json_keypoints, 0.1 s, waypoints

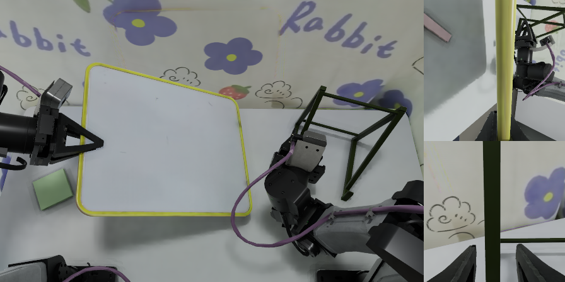R 307 -188 105, 94 -30 -16, -30 -95 2, 32. L 232 208 246, 8 -83 -56, 6 -55 83, 4. Camera 53 -2 715, 37 2 -93, 1 -100 -2
{"right": {"points": [193.7, -152.0, 124.5, 314.3, -162.8, 104.4, 298.7, -212.6, 105.4]}, "left": {"points": [222.2, 307.0, 312.6, 232.6, 200.9, 256.1, 231.3, 214.5, 235.8]}}

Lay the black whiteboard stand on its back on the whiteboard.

{"right": {"points": [195.1, -150.5, 127.4, 311.6, -174.3, 108.5, 306.0, -193.5, 108.5]}, "left": {"points": [221.8, 307.1, 312.3, 232.5, 202.2, 254.2, 231.3, 213.2, 237.6]}}
